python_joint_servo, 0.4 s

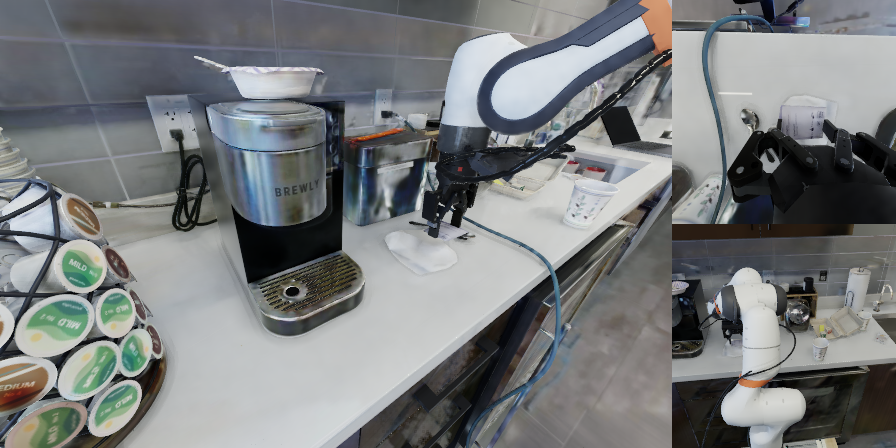R joints -3 25 16 -105 -7 128 15, 620 133 70, -4 2 -100, -1 100 2, 73. Camera 328 606 370, 73 -47 -50, -54 -84 1
arm.servo_j([-0.047, 0.429, 0.281, -1.835, -0.125, 2.227, 0.269])
arm.gripper.move(0.073)

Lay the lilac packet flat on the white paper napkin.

arm.servo_j([0.001, 0.497, 0.264, -1.768, -0.178, 2.262, 0.326])
arm.gripper.move(0.034)
